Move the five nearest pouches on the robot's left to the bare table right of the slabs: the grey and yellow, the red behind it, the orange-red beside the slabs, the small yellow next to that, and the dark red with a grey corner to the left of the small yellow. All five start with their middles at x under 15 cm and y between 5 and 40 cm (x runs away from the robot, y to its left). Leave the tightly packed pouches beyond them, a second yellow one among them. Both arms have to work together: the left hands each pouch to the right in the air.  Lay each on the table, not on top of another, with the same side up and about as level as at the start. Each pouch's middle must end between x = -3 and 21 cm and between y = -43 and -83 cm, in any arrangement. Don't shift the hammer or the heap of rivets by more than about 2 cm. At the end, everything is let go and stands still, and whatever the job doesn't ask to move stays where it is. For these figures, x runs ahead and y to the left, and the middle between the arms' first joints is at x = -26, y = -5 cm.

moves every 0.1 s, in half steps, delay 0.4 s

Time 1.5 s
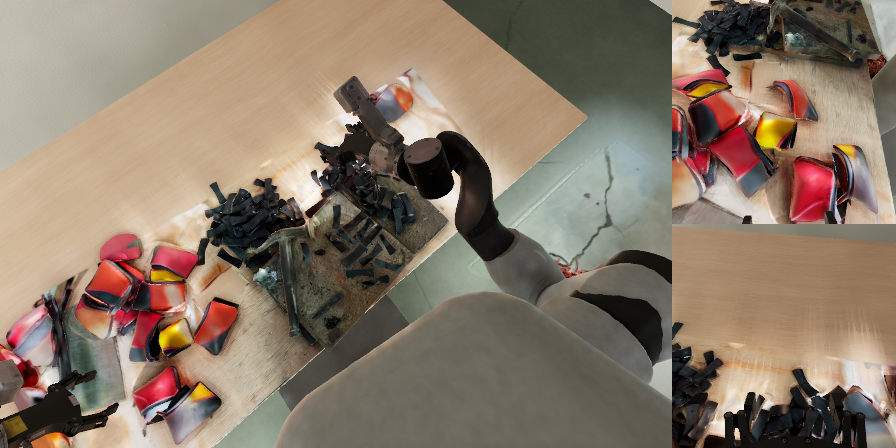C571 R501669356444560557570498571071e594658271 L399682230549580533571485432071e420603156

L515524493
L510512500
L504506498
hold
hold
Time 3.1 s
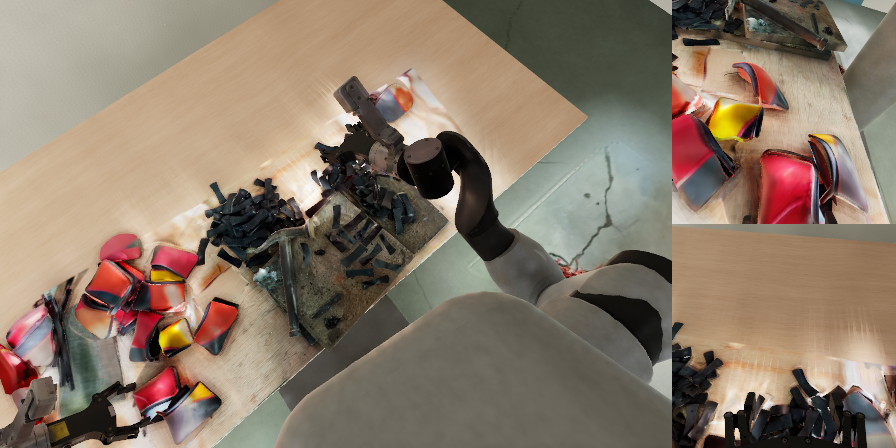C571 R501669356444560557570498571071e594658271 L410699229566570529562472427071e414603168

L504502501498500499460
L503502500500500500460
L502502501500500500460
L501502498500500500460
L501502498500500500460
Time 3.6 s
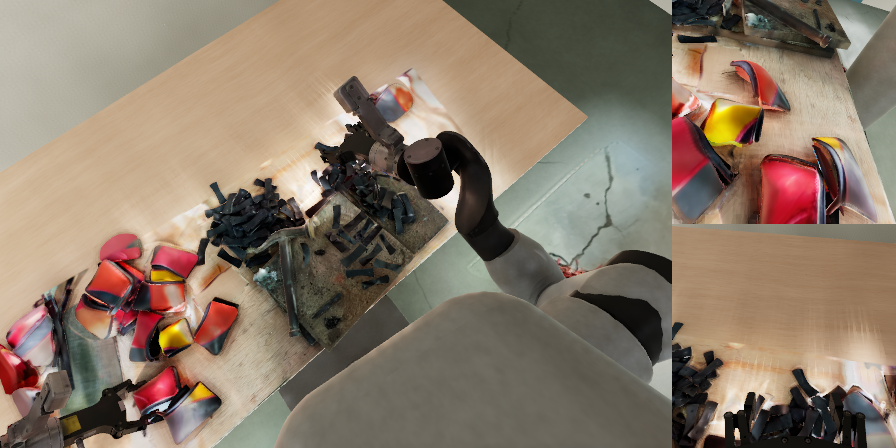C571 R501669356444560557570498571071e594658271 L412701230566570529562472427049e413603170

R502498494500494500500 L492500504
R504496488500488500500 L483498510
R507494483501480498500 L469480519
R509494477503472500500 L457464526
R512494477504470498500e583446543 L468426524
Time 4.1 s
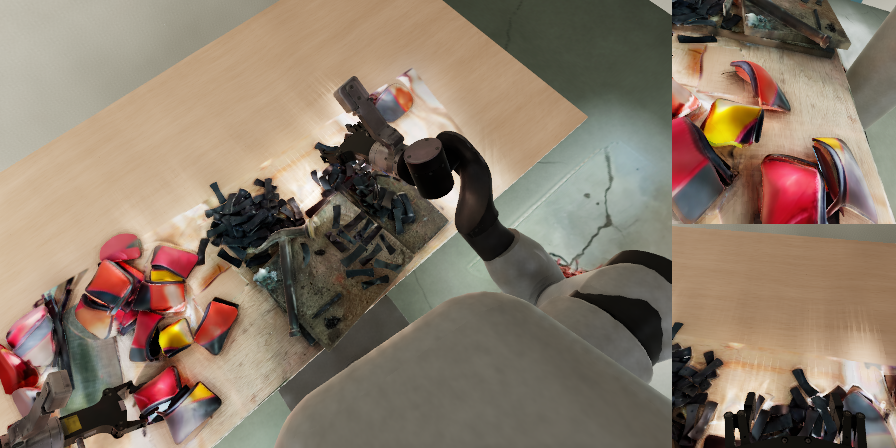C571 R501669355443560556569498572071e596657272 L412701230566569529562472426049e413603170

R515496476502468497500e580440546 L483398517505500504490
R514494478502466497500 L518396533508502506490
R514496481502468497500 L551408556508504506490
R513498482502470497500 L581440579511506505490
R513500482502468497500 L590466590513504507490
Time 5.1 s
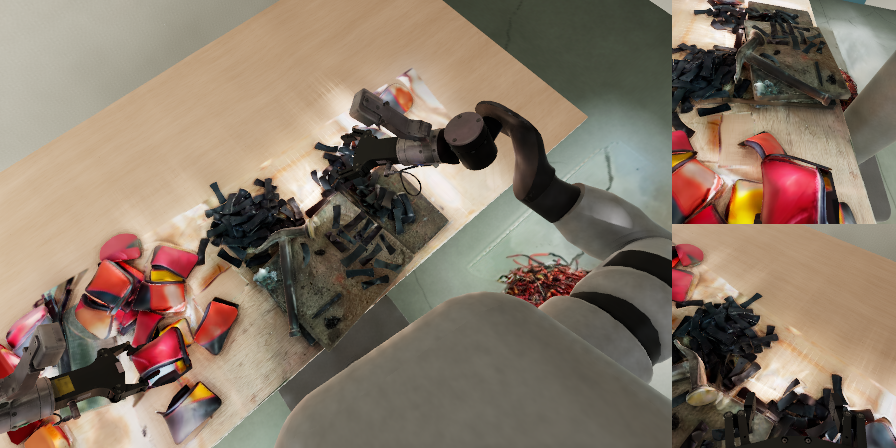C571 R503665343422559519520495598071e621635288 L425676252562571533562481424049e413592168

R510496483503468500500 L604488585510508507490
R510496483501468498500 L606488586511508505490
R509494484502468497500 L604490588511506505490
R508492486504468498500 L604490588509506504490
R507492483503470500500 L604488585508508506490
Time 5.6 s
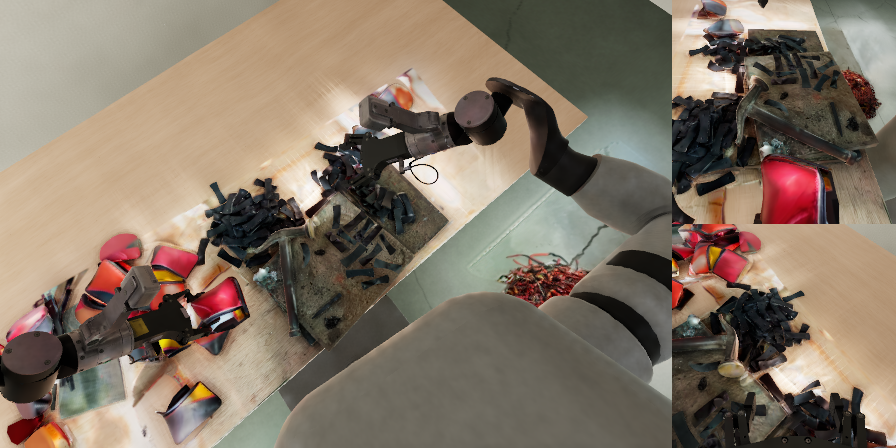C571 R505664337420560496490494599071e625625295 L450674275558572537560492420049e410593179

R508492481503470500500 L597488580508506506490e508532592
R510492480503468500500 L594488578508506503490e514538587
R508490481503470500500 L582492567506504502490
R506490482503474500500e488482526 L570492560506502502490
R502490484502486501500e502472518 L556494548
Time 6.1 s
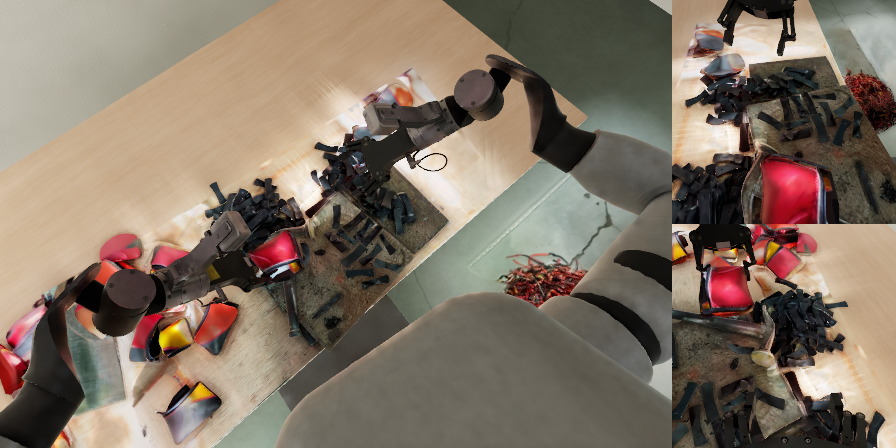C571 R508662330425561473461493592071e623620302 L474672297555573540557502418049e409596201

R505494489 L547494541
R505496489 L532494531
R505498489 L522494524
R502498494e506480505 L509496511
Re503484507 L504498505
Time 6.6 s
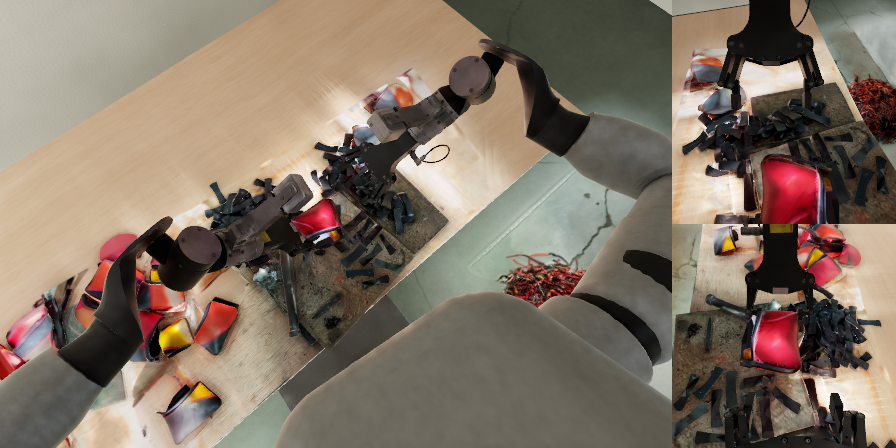C571 R509660326431561461446492584071e621617306 L491671311555572542555506417049e413602217

hold
hold
L499496502
L499496502
hold
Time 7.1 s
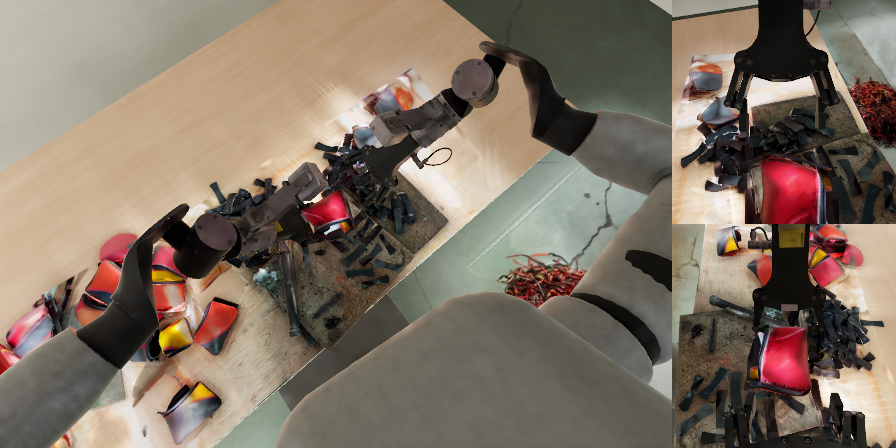C571 R510660324431561461446492584071e622615307 L494671314555572542555506417049e415603222

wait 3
R491512491
R480526483
R472532477496498502500
R468532477
R468528482e482520504
R472524485e486514505
R479518488
R483516490
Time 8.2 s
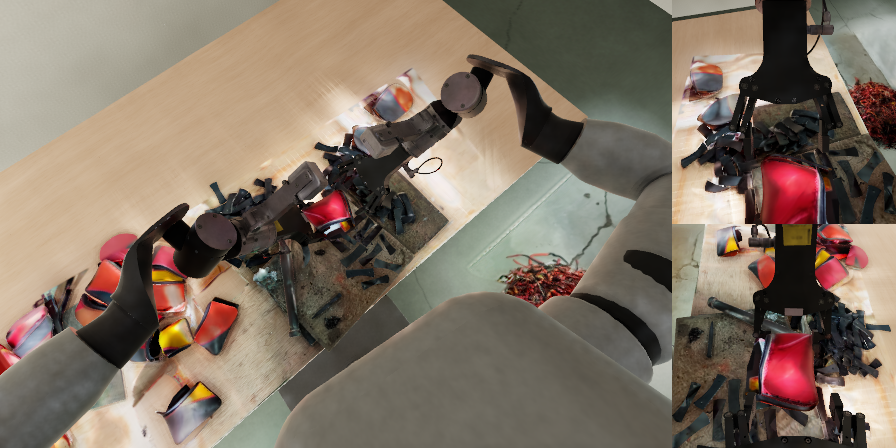C571 R505666320431560460445492583071e620619307 L494670314555572542555506417049e415603222

R486512492
R489510495
R496506499500502500460
R499504502500502500460
R499504502500502500460
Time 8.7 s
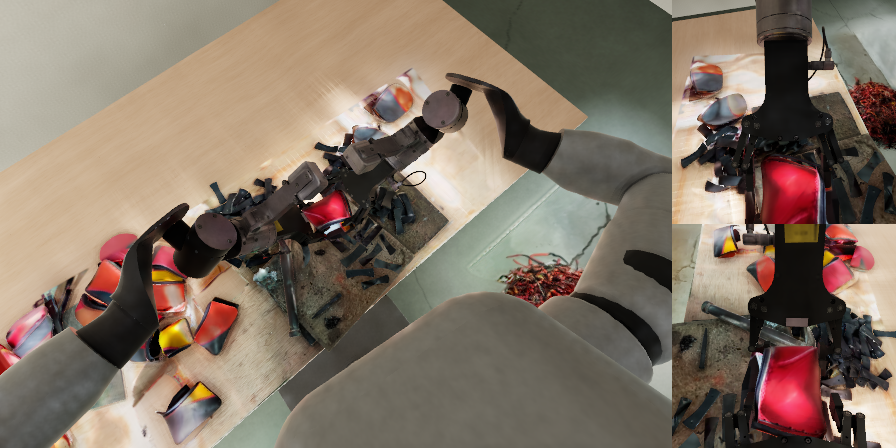C571 R500670317431560460445492583071e617623307 L494670314555572542555506417049e415603222

R499504502500502500460
R500502503500500500460
R500502503500500500460
hold
hold
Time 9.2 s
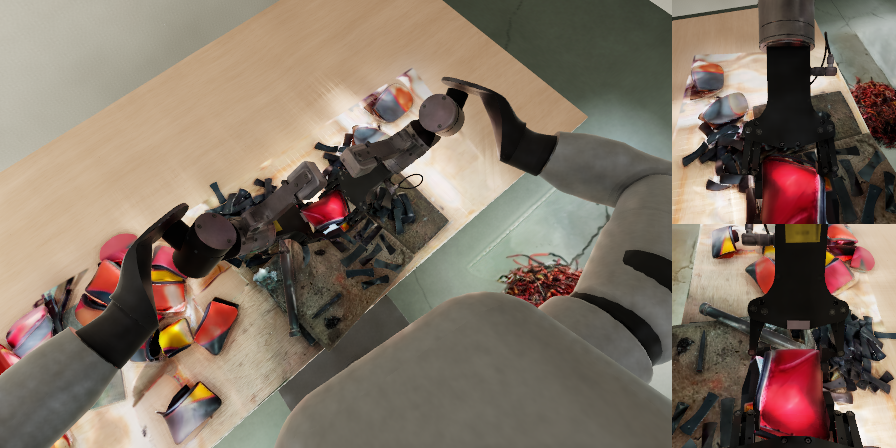C571 R499670317430560460445492583056e616624307 L493671314555572542556506417049e415603222

hold
L500500500500502500522
L500500500500502500522
L500500500502500501519
L497502500500500503505
R508500506 L489490492
R518500513 L479478488
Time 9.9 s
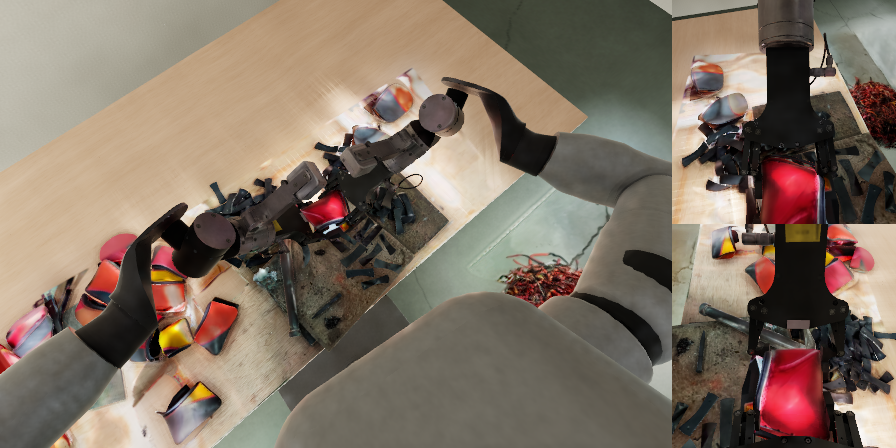C571 R499671317430560460446492583056e616624307 L494670314556572542555506417066e414602222

R537504531498506499490 L461466469
R550506544497512498490 L447458454
R557508571494522498490 L431474428504496501500
R559510589491528499490 L424492408507494500500
R555512609491536499490 L420514388504494501500
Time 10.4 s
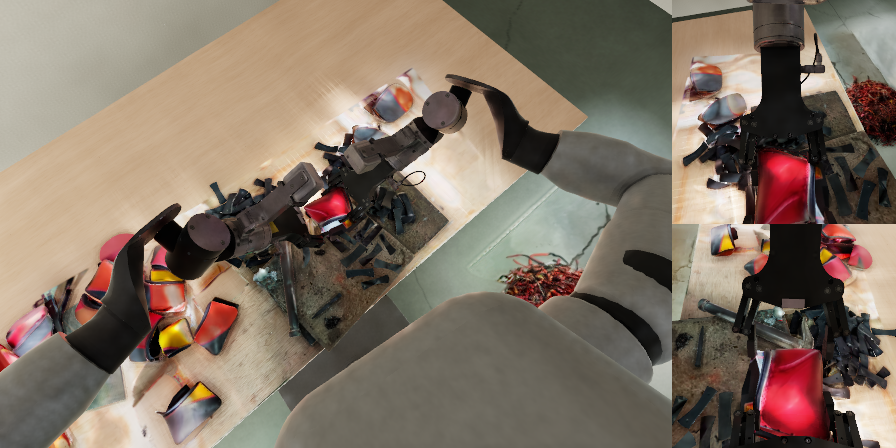C571 R502671320429559461446492584056e618622307 L491666310556572541554506416070e413600215

R547510620488542499490 L422520387504494501500e509504341
R544510623488544499490 L423524385506492499500e524502340
R543510625488546499490 L424526383507492497500
R548508618487548501490 L424528383507492500500
R551506618487548501490 L422528382506490502500
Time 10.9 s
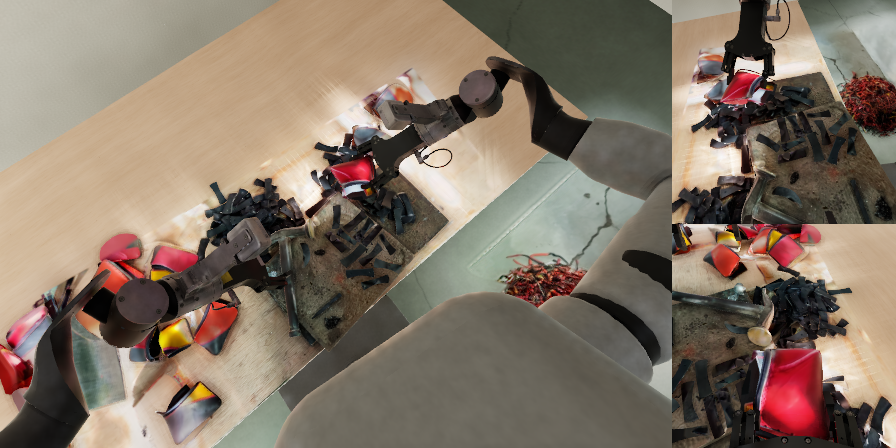C571 R515672344421557477471499596056e623616305 L472665287554570546556511418070e410595186

R569508606487548501490 L423528381506490499500
R579506599487548501490 L422528382506492499500
R603512579487548498490 L419530383504490501500
R614510565487548501490 L419530383504490501500
R624516543487544498490 L421530381504490501500e541462468
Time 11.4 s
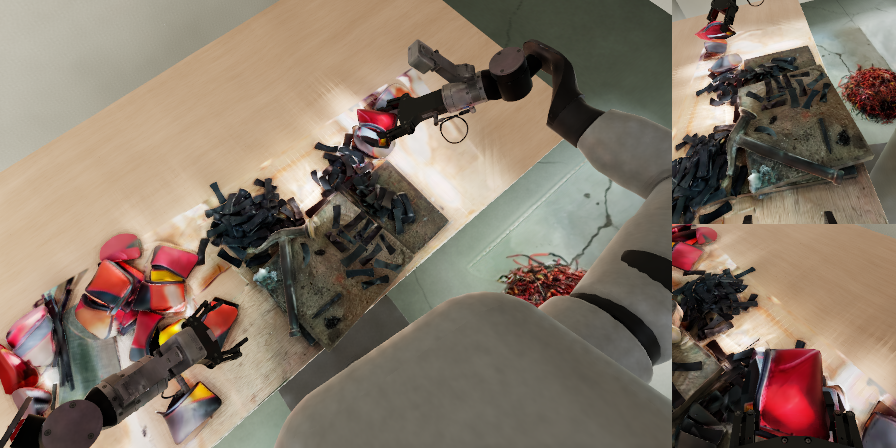C571 R528674374417555506514511598056e624615304 L454670258552566554559518422070e422591153

R628520528487542498490 L419532380504490501500e526464482
R622524516488536496490 L426540385502492501500
R615530509490530497490 L430544392502494501500
R597534509491526499490 L443552412502496501500
R581538507493522500490 L454562430502496501500
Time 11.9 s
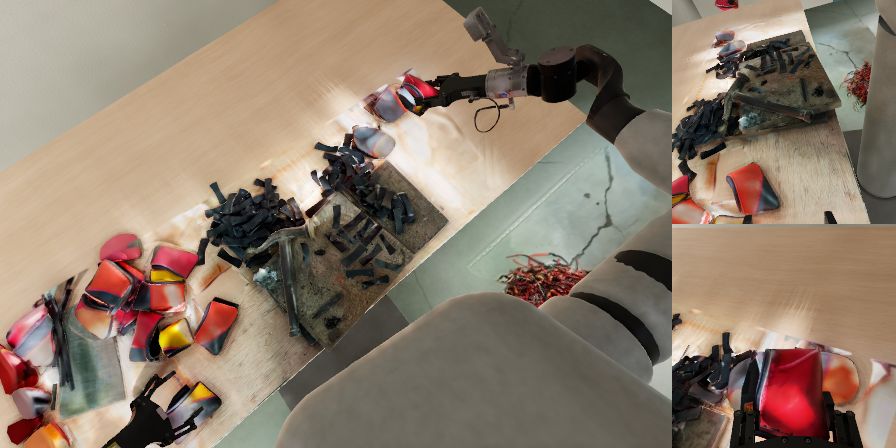C571 R556675391424556534553522582056e630610299 L435676230549561562564524427070e433585139

R557536509496512499490 L481560464
R543536509 L498558489
R524526508 L511538508
R515516511 L513526512
R505506506 L510512507
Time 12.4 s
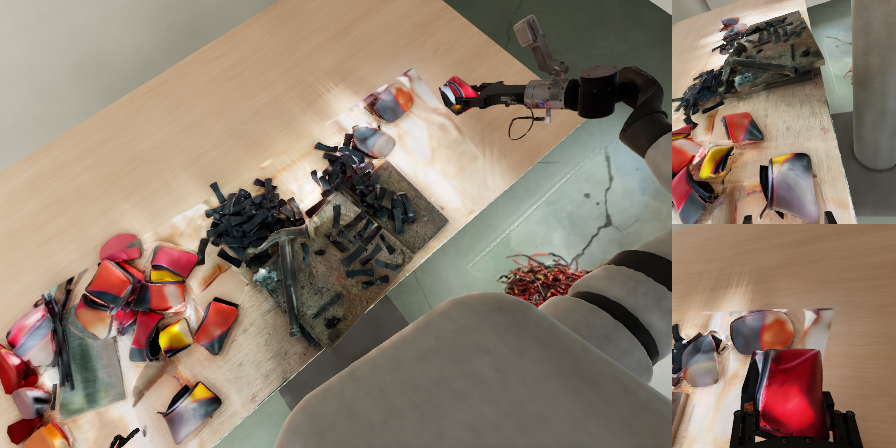C571 R579684394433560545569525568056e633609293 L422688211546560566566527430070e431585141

L507504500
hold
hold
hold
hold
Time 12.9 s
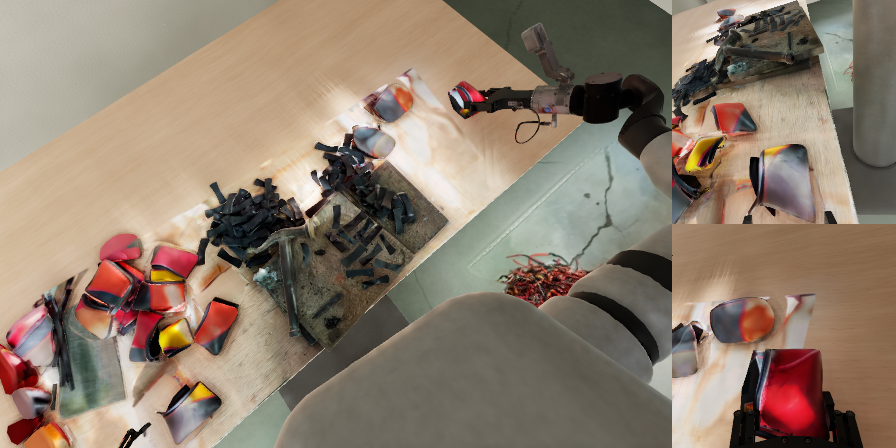C571 R583688395434560545569526568056e632611295 L424694213546560566566526429070e427588145

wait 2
R500516500 L505508511
R500530500 L510518520
R498536499 L517520525
R497534500 L518520523
R499530502 L516518522
R499526502 L516516519
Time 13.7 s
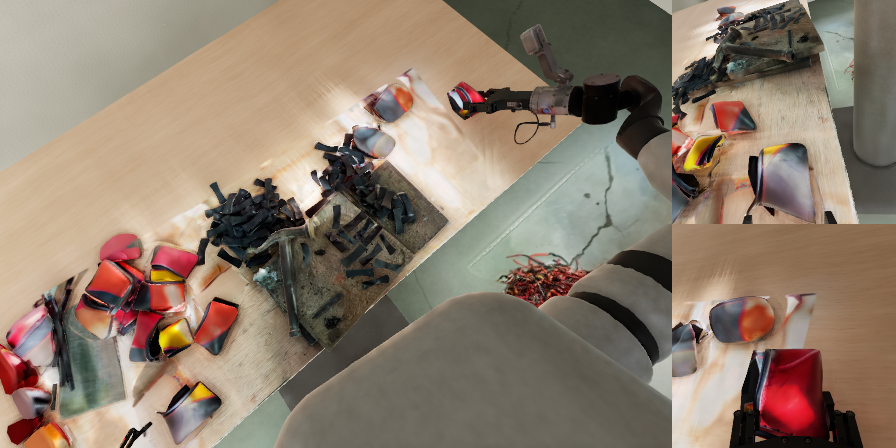C571 R583691395434560544569526568056e631613295 L424696215546560566566526430070e427589146

R498520503500502503490 L514514515
R499518502 L511512513
R499514502 L509508509
R499508502 L507506507
R500502500500500500516 L505502504501500498460
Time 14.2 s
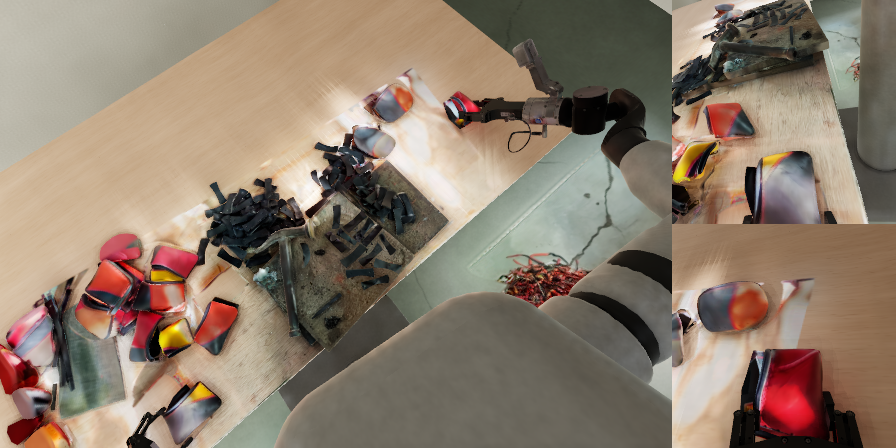C571 R582698395433559545569526568056e628619296 L428700219546560565566526430070e424591149

R501502498500500500516 L503500502501500498460
R501500498500500500513 L502500501500500500460
L499502502500500500460
L499500502500500500460
L499500502500500500460
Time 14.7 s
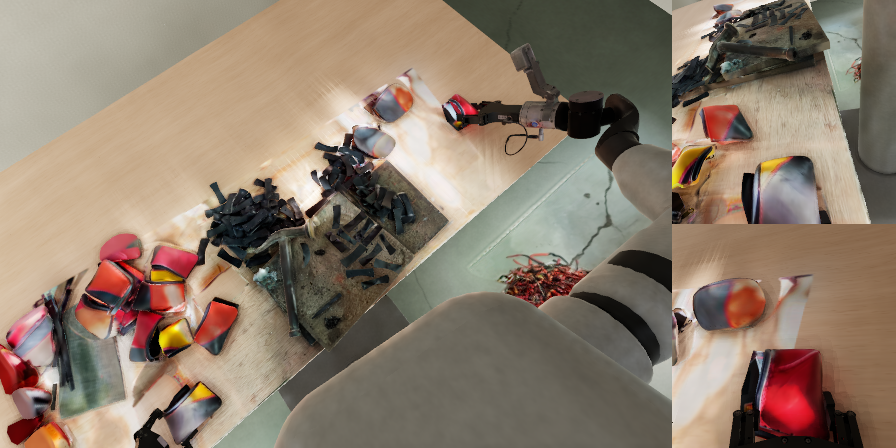C571 R582700395433559545569526568067e627621296 L429701221546560566566526430055e423592150

hold
R510490493 L500488503
R519482487 L504476505
R532464473 L506448512
R533450462 L508426520
R513432445504486495500 L518406540503500500490
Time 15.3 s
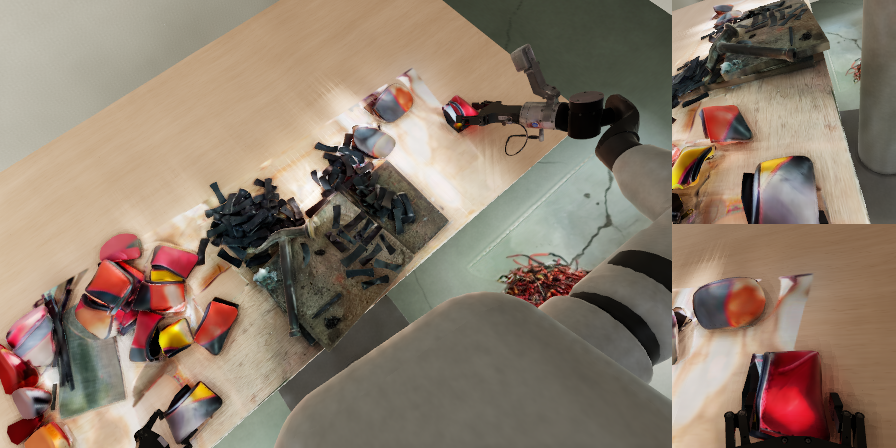C571 R583699394433559545569527567070e628619295 L430701221547560565566525429055e424591149

R489420433507476493500 L532396555504504501490
R456428421510464493500 L554416583503506502490
R434442413513458492500 L569440602503506502490
R416460412516452495500 L584464613504508501490
R406472415518450496500 L587482615503508500490
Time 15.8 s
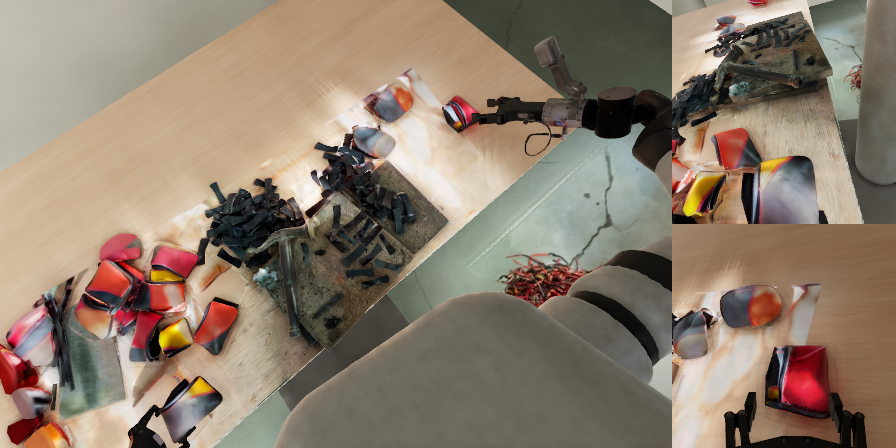C571 R585683385430558542563523574070e636608288 L435683227548560564565524428055e430587143

R403480413519448494500 L592488616503510500490
R402478414519446494500 L592486616504510498490
R402480414519444494500 L591488613504510498490
R399478415522444494500 L591490613503512500490
R399478415520444492500 L591488613503510500490
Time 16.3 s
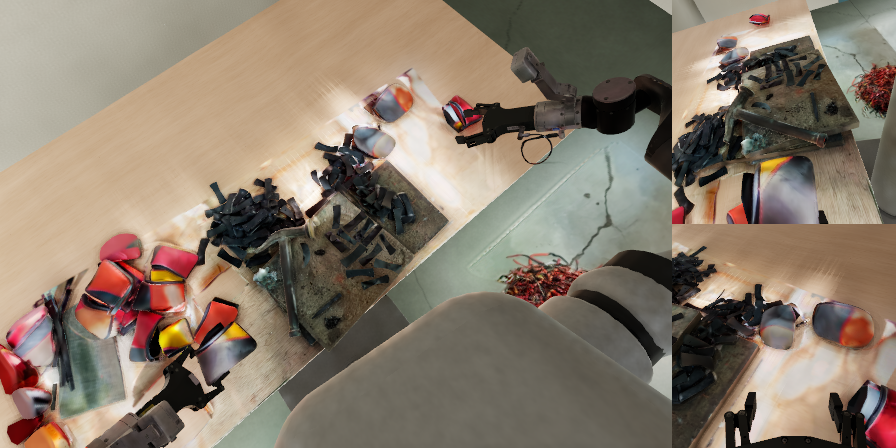C571 R564673363421558518527506596070e639603283 L453676254549561562562525426055e425590150

R397478413519444494500 L590488614503510500490e471572619
R405480419518450496500 L586490609502510501490e486576618
R413482425515456496500 L584492605502506497490
R424484435512464497500 L574492593502506497490
R432486444512470497500 L562494582
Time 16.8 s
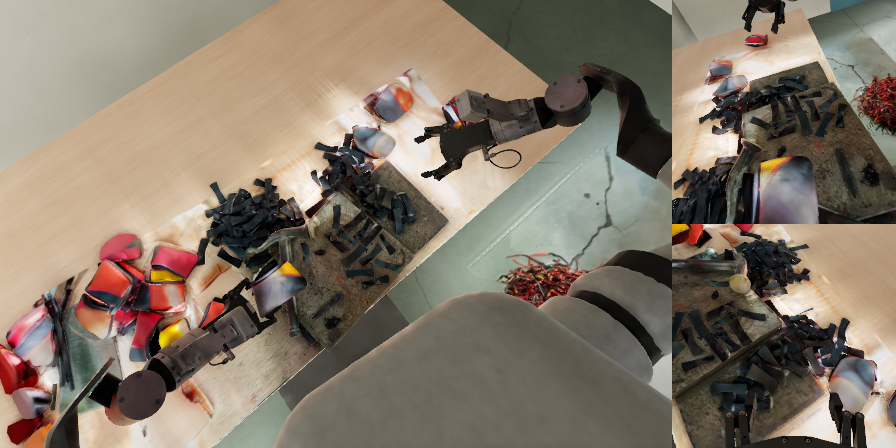C571 R539668341423563489477489597070e637600290 L475675283554561559557526422055e412602176

R447490454510478497500 L548492567
R456490461507482497500 L541492556
R470494473504490498500 L527494542
R477494481 L521494530
R488498489 L508496516
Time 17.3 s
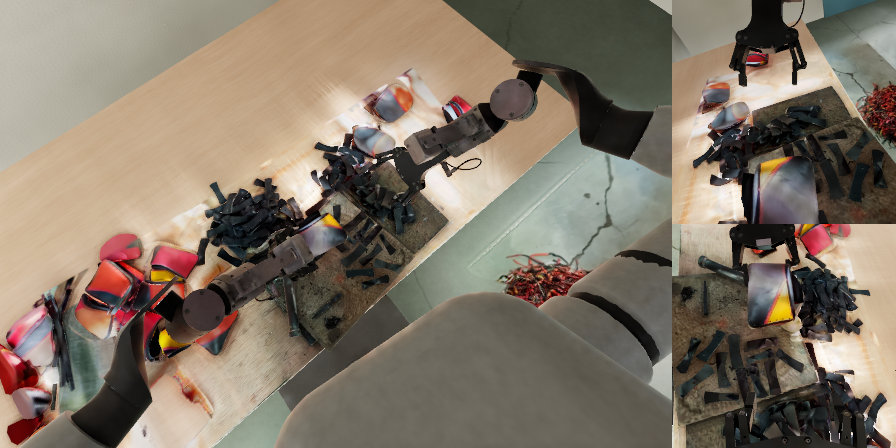C571 R521665325430567474450480584070e631594302 L492674304557560557554525420055e412614201

R495498496 L503496507
L496496505
L498496503
hold
hold
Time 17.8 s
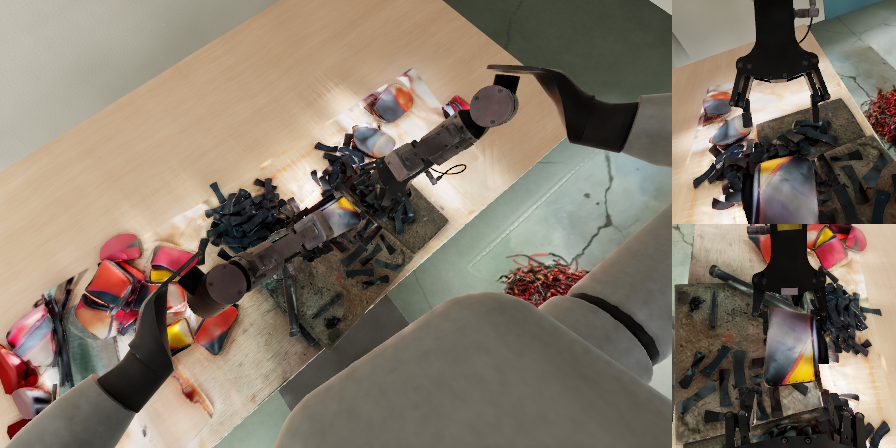C571 R516664321432568472446479581070e628591306 L497673310557559557554525420054e414617209

hold
R487514498
R475526494
R471538486498500499500
R469540485
R475538484
R479534485
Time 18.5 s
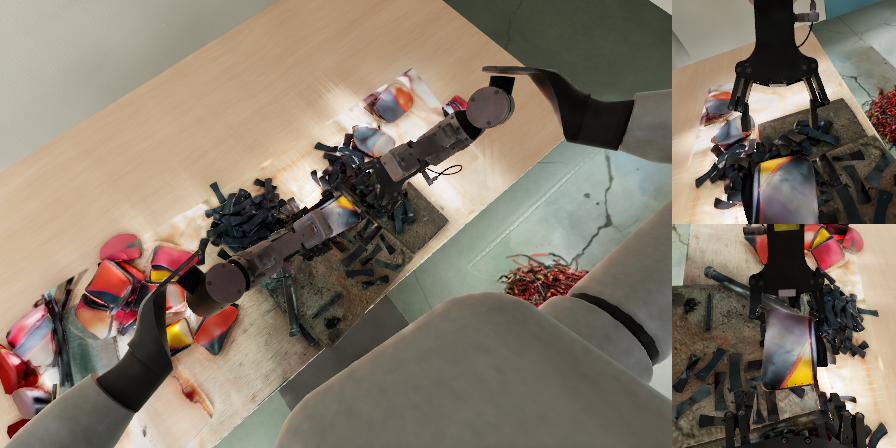C571 R513665321431568473446478581070e625589309 L496673311557559557554525420054e414617209

R482528487
R487522488
R491516491
R492512494
R495508496498500499460
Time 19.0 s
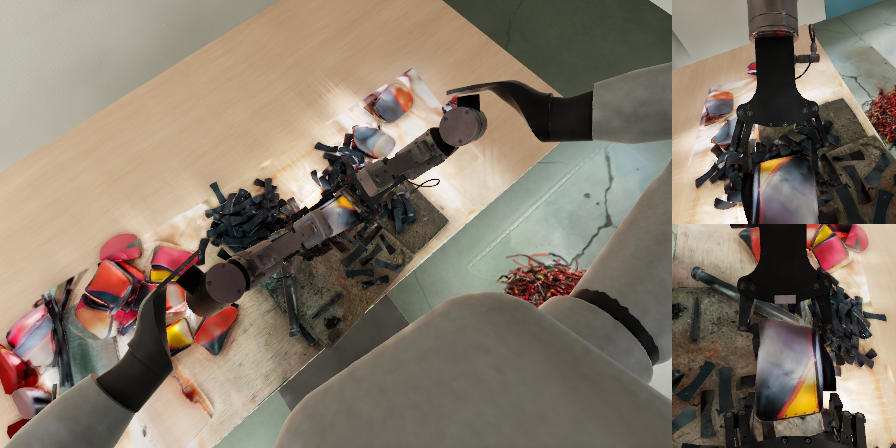C571 R506673318431568473447478582070e615584318 L496673311557559557554525420054e414617209

R498504499498500499460
R499500502500500500460
R500500503500500500460
R500500503500500500460
R500500503502500501460
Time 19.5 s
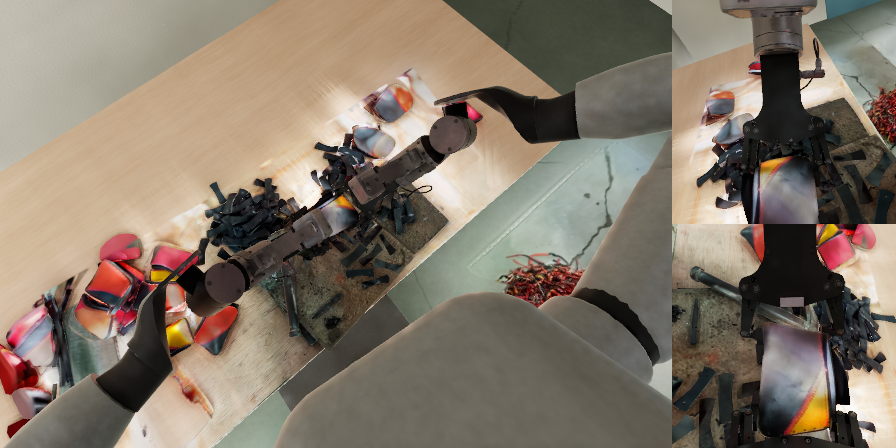C571 R504676317432568472446479582056e612583321 L496673311556559557554526420054e414617209

hold
hold
L501500498500502500517
L501500498500502500517
L500500500500502500514
L496500502
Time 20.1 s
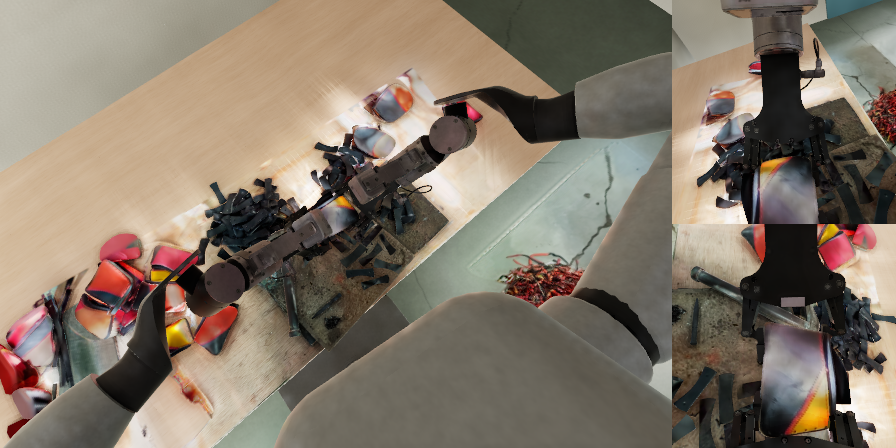C571 R504676317432568472446479582056e611583321 L496673311556559557554526420054e414617209

R510500507 L486492492
R519502514 L476482482
R535502533500510500490 L455472463
R550502546500520500490 L443468449500496500500
R567502561499536502490 L410484440499484502500
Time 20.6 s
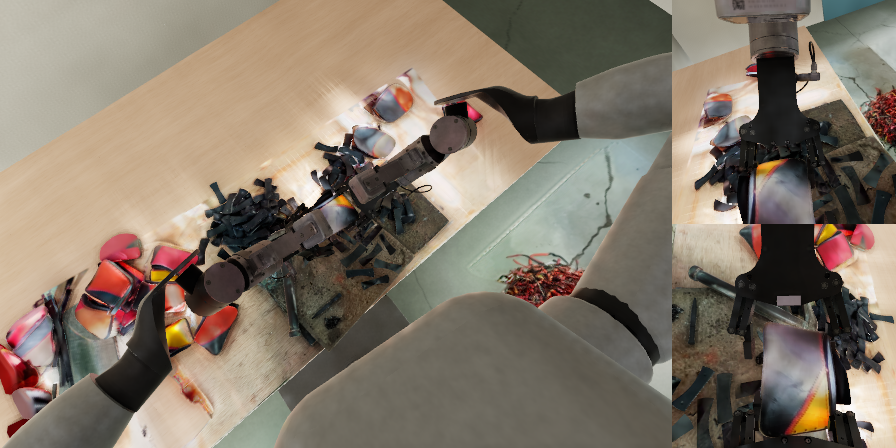C571 R505676318432568473446479581056e614584319 L496672310558559556553525419070e414615206

R577500571499550502490 L390500433500476500500
R580498570499558502490 L377520431500470500500
R576496569498560503490 L377532428497468500500
R571494569499560504490 L383536416496466499500e531466379
R571496569500562503490 L389536408497464500500e539458385
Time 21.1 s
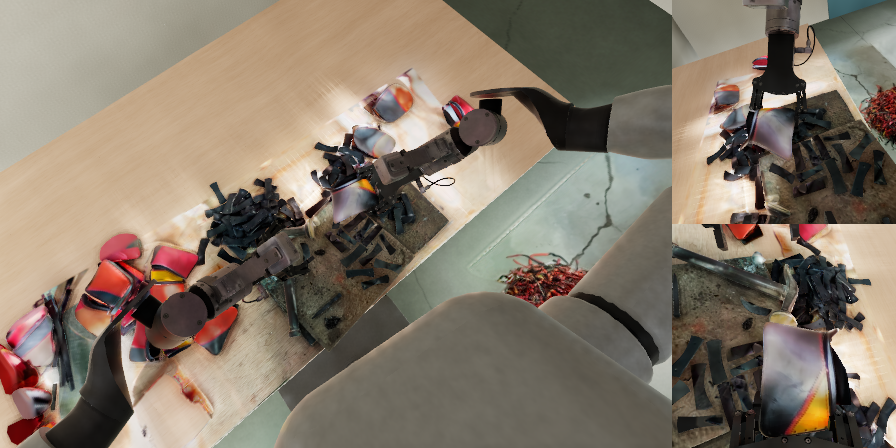C571 R520677331428569490467479592056e626591306 L479667297553559561560526424070e412608188

R575498567500560503490 L402538393497462500500
R578500563499560502490 L414538384496464499500
R578508566499558502490 L432546379496468499500
R574512565500554503490 L441550383496470499500
R563526556499544502490 L459560399494476498500
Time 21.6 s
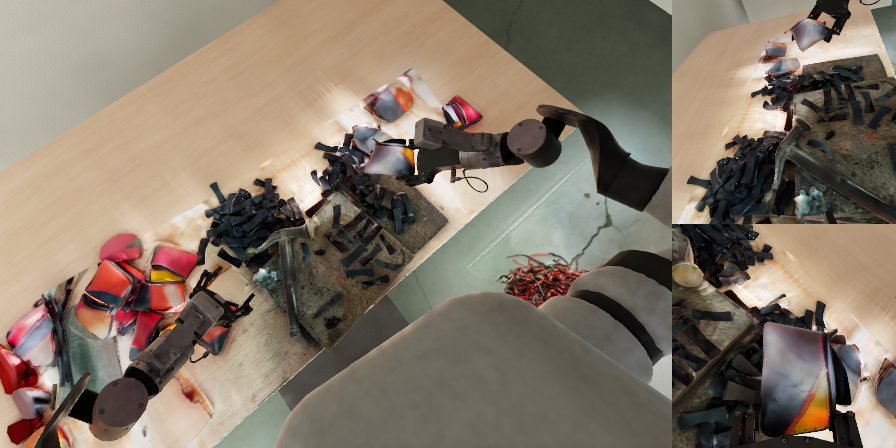C571 R540678350433568529521479596056e639606280 L451674277532558575580526446070e417598160

R550536546499536502490 L466566417494482501500
R534540535500518500490 L482564453497490500500
R524540522 L490562480
R514530515 L501544506
R509522511 L503528512
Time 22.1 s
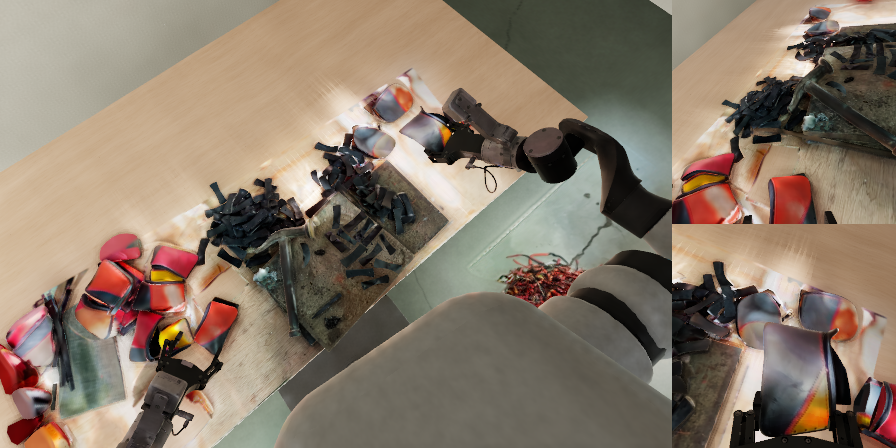C571 R559683365453568556561479577056e639614270 L438686252514559580591525466070e424588148

R501510506 L503512510
L500506500
R494498501 L497504498
R494496501 L497504498
R497498500 L498504496
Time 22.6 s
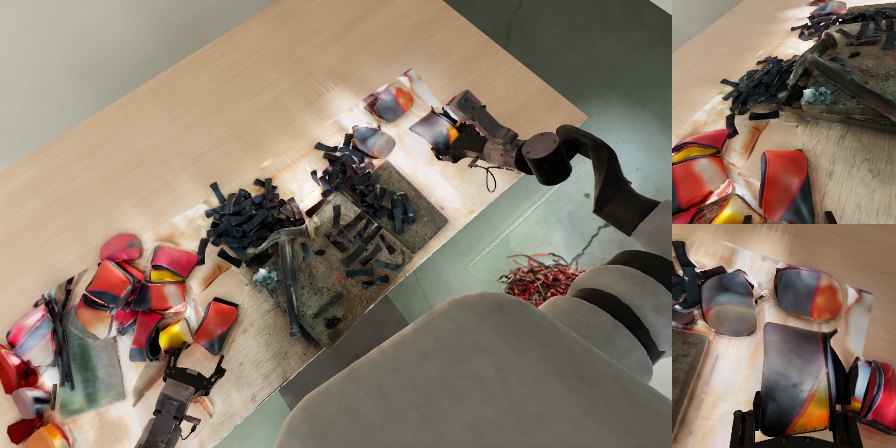C571 R564691369454569557562479575056e638617271 L438695252513559579591524467070e422592151

L498502496
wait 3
R499514502502502501490 L501510508
R497528500 L503518520
R501538498 L507522527
R503538500 L507520527
R503534500 L504518525
